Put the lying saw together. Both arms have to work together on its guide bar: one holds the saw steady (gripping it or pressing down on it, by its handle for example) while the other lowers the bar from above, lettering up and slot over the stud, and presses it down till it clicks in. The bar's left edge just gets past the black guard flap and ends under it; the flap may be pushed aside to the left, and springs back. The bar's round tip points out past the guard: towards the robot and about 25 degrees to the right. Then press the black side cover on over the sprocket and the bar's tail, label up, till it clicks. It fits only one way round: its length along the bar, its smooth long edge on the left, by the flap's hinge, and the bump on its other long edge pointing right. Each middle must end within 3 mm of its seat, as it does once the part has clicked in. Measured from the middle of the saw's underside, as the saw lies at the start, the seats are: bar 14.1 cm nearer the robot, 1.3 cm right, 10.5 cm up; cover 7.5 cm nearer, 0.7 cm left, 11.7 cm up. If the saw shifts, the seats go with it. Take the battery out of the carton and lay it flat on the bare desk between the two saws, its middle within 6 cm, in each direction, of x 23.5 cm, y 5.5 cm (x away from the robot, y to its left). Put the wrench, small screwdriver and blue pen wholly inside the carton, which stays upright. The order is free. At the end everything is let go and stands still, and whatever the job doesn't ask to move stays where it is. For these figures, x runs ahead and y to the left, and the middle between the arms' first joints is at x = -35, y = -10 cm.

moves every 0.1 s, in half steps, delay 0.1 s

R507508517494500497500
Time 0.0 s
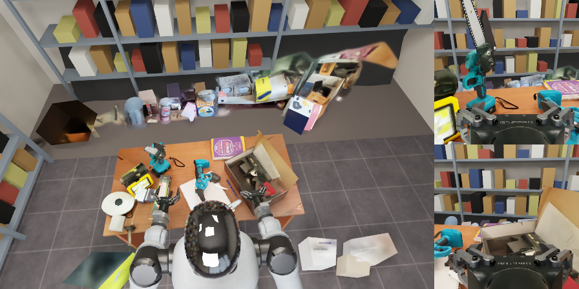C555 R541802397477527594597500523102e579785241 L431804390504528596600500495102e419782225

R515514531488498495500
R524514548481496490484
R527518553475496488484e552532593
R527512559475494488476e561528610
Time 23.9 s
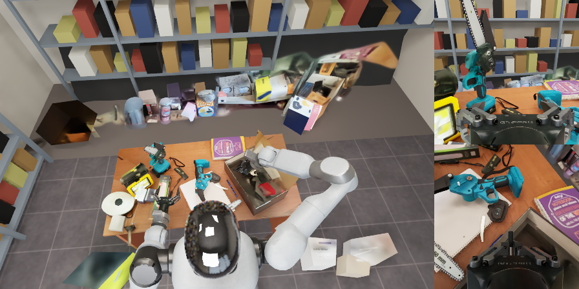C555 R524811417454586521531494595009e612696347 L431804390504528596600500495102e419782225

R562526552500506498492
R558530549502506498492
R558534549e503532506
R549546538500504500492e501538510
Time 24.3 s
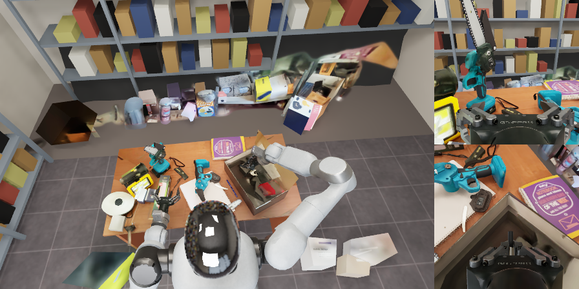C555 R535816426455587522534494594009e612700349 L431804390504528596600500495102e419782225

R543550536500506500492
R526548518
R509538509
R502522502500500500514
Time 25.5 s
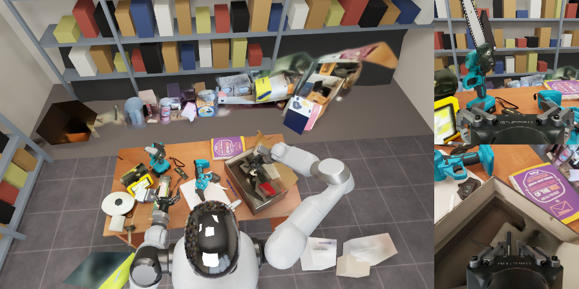C555 R543816429456587523537494593020e613703348 L431804390504528596600500495102e419782225

R500482502
hold
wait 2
R485500487
R468498475500500498500
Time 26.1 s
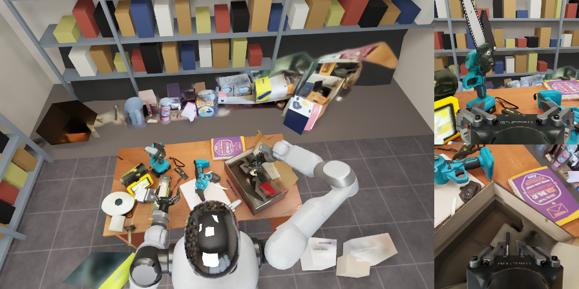C555 R542815428456587523537494593020e615702345 L431804390504528596600500495102e419782225

R453492464500498496500
R445484461
R441480459502498498500
R441480459
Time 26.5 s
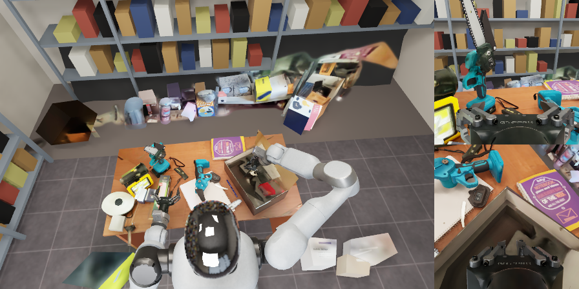C555 R533813422458588524537492593020e615700345 L431804390504528596600500495102e419782225

R441482459502498498505
R443482463502498496505
R439486461500498498505
R439488463500498498500
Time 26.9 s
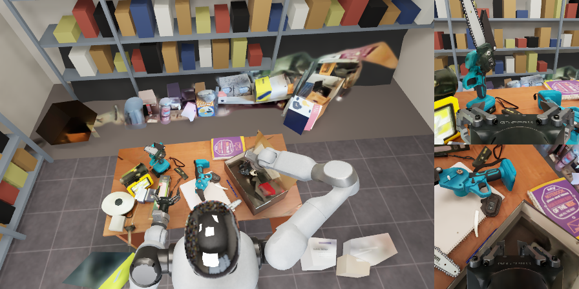C555 R522810414460588525536491593024e614699346 L431804390504528596600500495102e419782225

R443502459
R444514455500496496500e467484527
R454532454e461484533
R461540458502496496500
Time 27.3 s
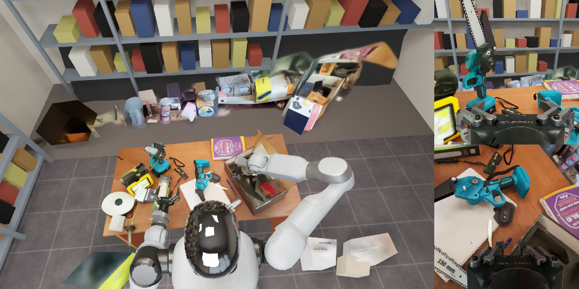C555 R511813406462589525535489593025e608698351 L431804390504528596600500495102e419782225

R473550463502500496500
R471558461498498496500
R482536476e465498527
R485532489e466494525
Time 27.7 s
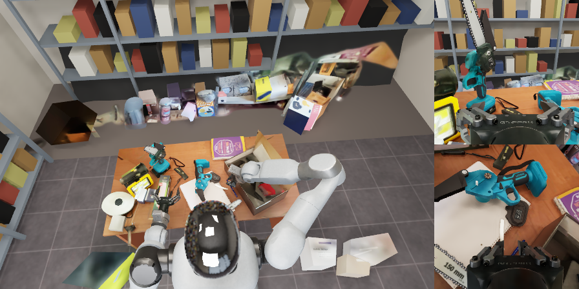C555 R506821400463590524534489593025e603700356 L431804390504528596600500495102e419782225

R490534499
R491542493
R494526495
R496520500500502498500e479500514
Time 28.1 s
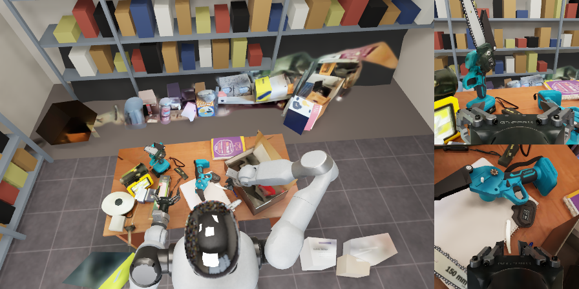C555 R504828399463590525534488593025e598701360 L431804390504528596600500495102e419782225

R493520505e475498516
R495520506
R497518506
R498518504
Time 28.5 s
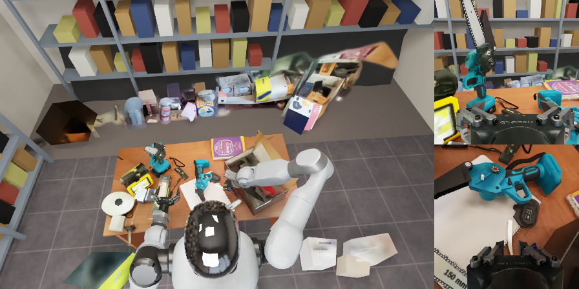C555 R503830399464590525534488593025e595702362 L431804390504528596600500495102e419782225

R496516504
R495516506
R495512506
R498506504
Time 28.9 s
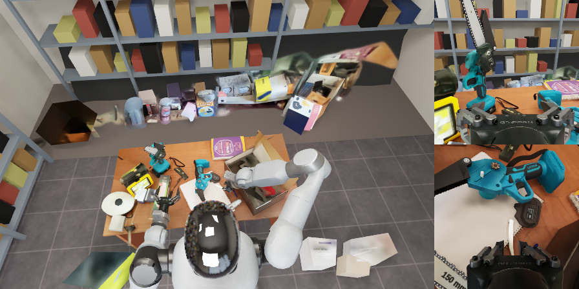C555 R503833399464590525534488593025e594703363 L431804390504528596600500495102e419782225

R500502504e492494503
Re492494503
R502500504
R501500506
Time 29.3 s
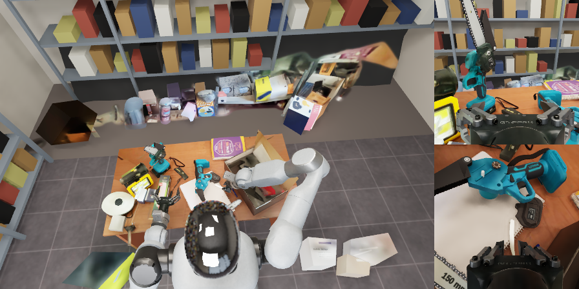C555 R502834399464590525534488593025e593703364 L431804390504528596600500495102e419782225

R501500506
hold
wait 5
R493516505502496500495
R487530511502494500495
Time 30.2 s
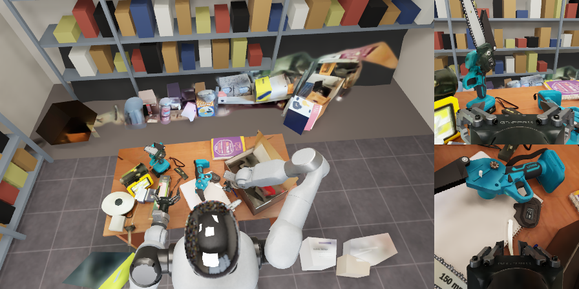C555 R502834401464589526533487593024e591704365 L431804390504528596600500495102e419782225

R485540509
R487538509498498498500
R489530507
R490522505
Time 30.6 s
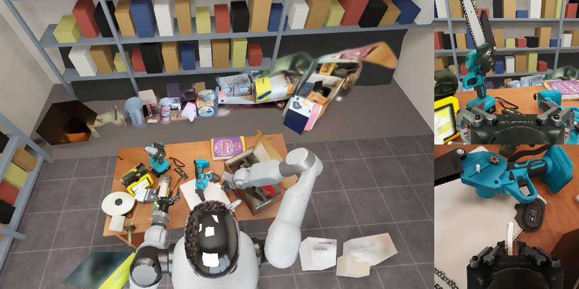C555 R499841403464590525531487594021e588708367 L431804390504528596600500495102e419782225

R494514501500500500479
R496506500500500500479e504512498
R500504500500500500487e508510497
R502502498500500500490
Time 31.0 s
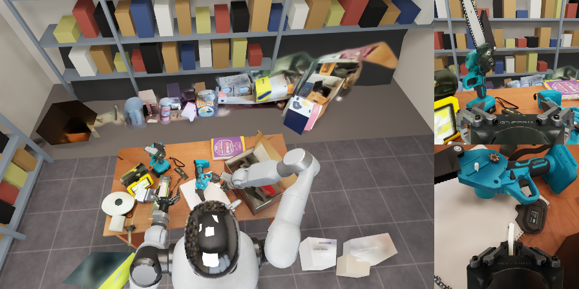C555 R498843403464590525531487594011e587709368 L431804390504528596600500495102e419782225

R502490498500500500490
R502476496500500500490
R500456498
R498446498
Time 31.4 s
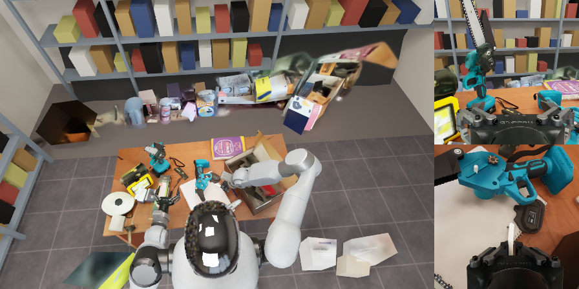C555 R499837403464590525531486594011e589707367 L431804390504528596600500495102e419782225

R496462498
R496486496
R499500494
R500502496
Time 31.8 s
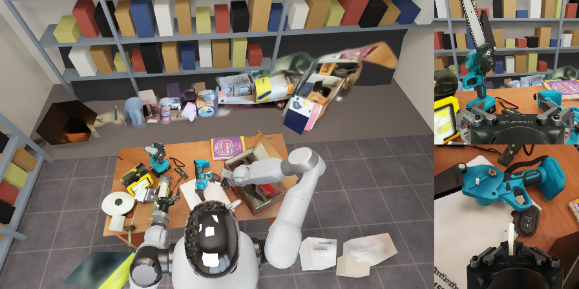C555 R499834403464590525531486594011e590704366 L431804390504528596600500495102e419782225

R500502496
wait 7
R508478505500506502490
R515456511500512504490
R522420524499524508490
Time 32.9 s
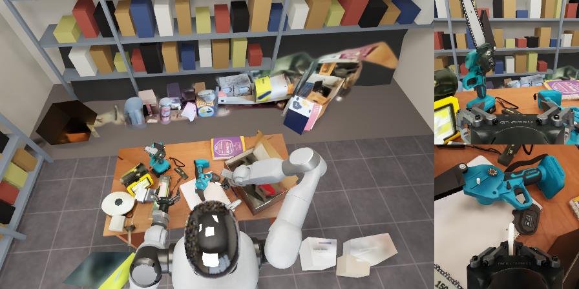C555 R501829404464590526538489592011e595701362 L431804390504528596600500495102e419782225

R526398526497532512490
R535396535499532510490
R545408540499530506490
R550442547500524500490
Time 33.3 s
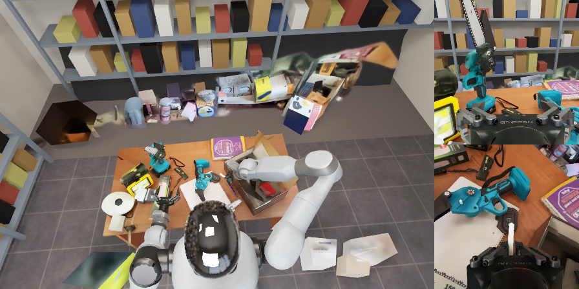C555 R508812409465589531556493583011e602695356 L431804390504528596600500495102e419782225

R550470551502518496490e501464486
R556494553501514494490e486466499
R559504555503512492490
R559512555503512492490
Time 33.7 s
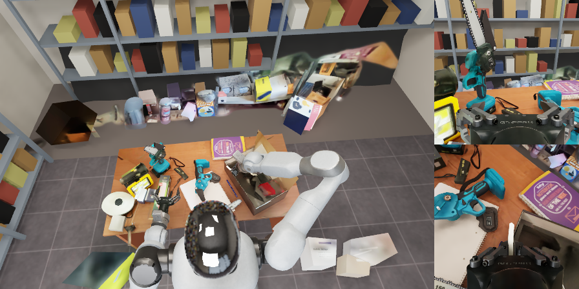C555 R518810419471589534564491577011e603691353 L431804390504528596600500495102e419782225

R558516551501512494490
R558518549501512494490e485490509
R560518551503512494490e481488508
R558518551502512496490
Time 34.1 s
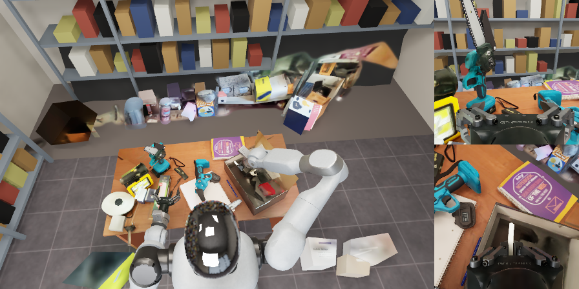C555 R530814429478590537570488571011e602691354 L431804390504528596600500495102e419782225

R558518553502514498490
R558524549502516498490
R558526547502516498490
R550534543502514500490e487514515
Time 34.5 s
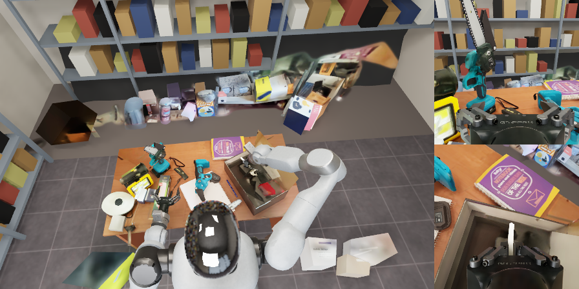C555 R539818437482590539575487564011e601693356 L431804390504528596600500495102e419782225

R543542538502512500490e484518519
R526542520500506498490
R511536509
R502518504500502500514
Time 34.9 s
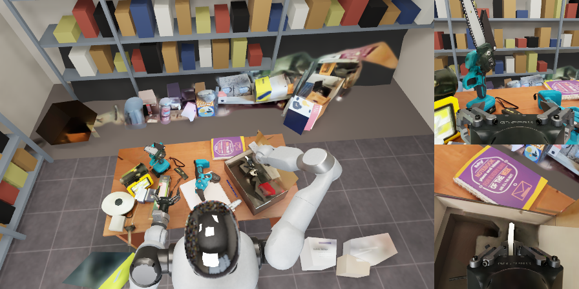C555 R544826441484590540579488560011e599696358 L431804390504528596600500495102e419782225

R502506504502500500511
R501498506502500500509
R502500504
R504484498
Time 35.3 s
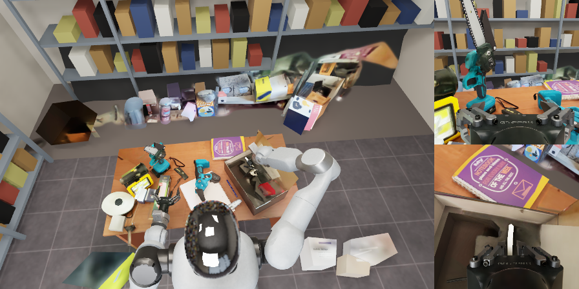C555 R544826441483590541579487560020e599696358 L431804390504528596600500495102e419782225

R504468496e503472490
R505444492e508458479
R505434488
R505454494
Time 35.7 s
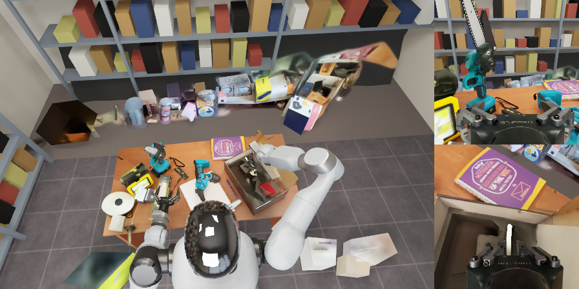C555 R545817440484590540579487560020e600692356 L431804390504528596600500495102e419782225

R502482498
hold
hold
hold
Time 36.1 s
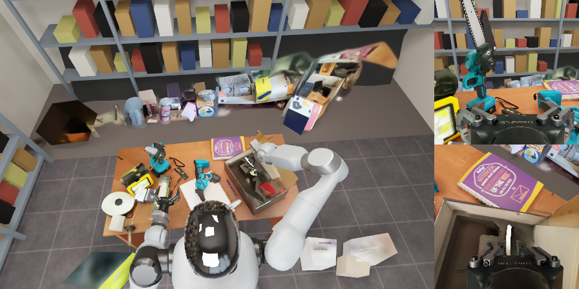C555 R545815439483590541579488560020e601689354 L431804390504528596600500495102e419782225

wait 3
R487498483502502498500
R473496465504502496500
R452492448504500496500
R449486445504500496500
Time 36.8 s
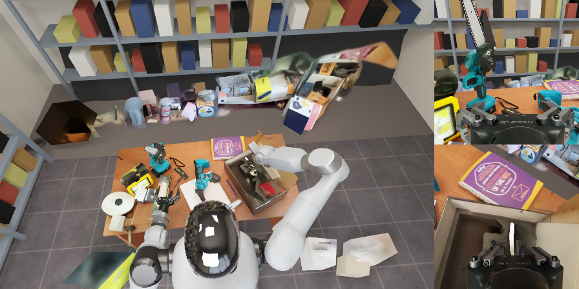C555 R541814433488589544580483557020e601688353 L431804390504528596600500495102e419782225

R445484443506500497500
R447484445506500497500
R445486441504500496500
R445484445507502495500
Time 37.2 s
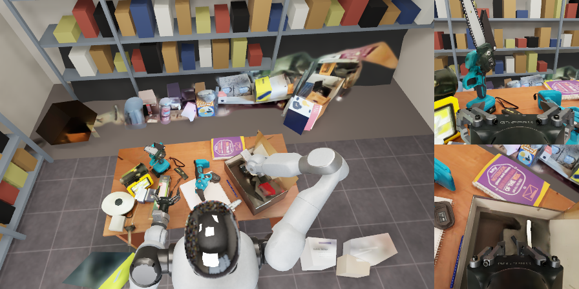C555 R532811422492587548581477554020e598685354 L431804390504528596600500495102e419782225

R445486445507502495500
R443490443507500495500
R447498441507500495500
R445504439505500494500
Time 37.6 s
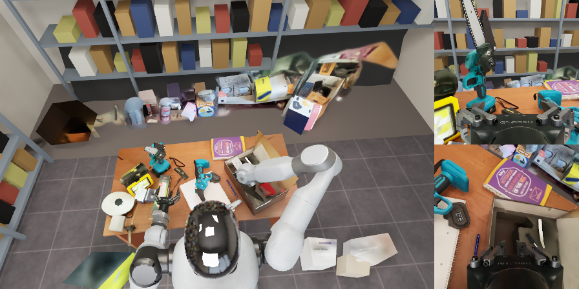C555 R524809414497585553581471551020e592686358 L431804390504528596600500495102e419782225

R451518439505502494500e457530536
R453526442507500495500e452542540
R467546441504502496500
R476554448504500496500
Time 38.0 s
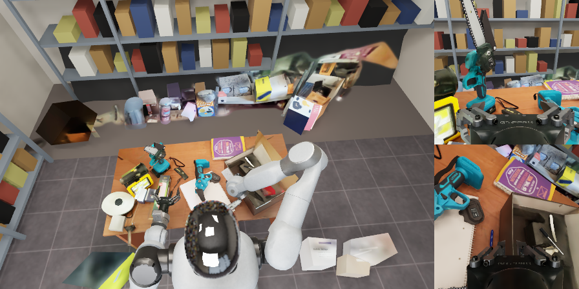C555 R516814402502582558581465547020e582693366 L431804390504528596600500495102e419782225

R492562457502500496500
R499566462502500496500
R502544478
R503540484500502498500e491544511
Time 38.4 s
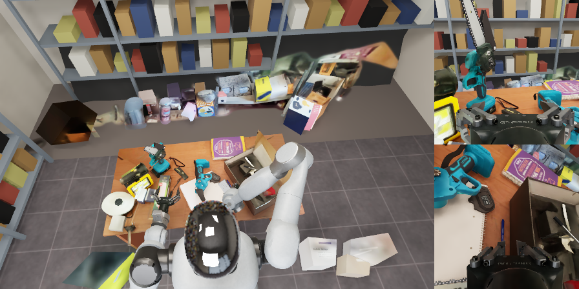C555 R516824396504581558580463547020e577701370 L431804390504528596600500495102e419782225

R505536492e495546510
R505542486500502498500
R505528494
R500524498
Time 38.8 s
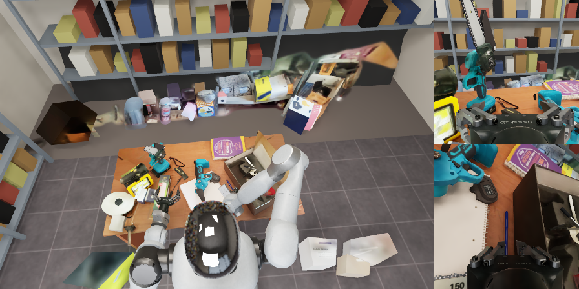C555 R517830394506580559580461545020e575708372 L431804390504528596600500495102e419782225

R502522502
R502520502
R502518502502500500500
R500516502
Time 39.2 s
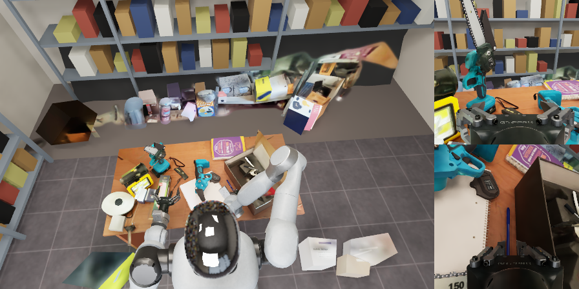C555 R518834395506580560580461545020e574711373 L431804390504528596600500495102e419782225

R502518500
R502516504e502524500
R500512502e504520500
R500506502
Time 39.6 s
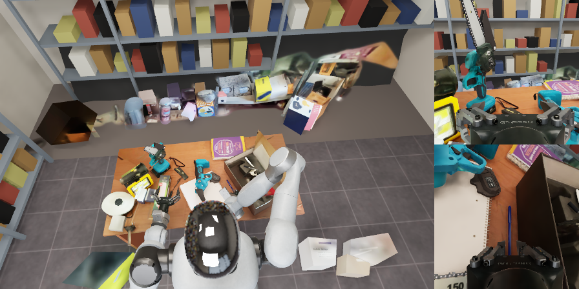C555 R518837394506580560580461545020e574713373 L431804390504528596600500495102e419782225

R498502502
R498500504
hold
hold
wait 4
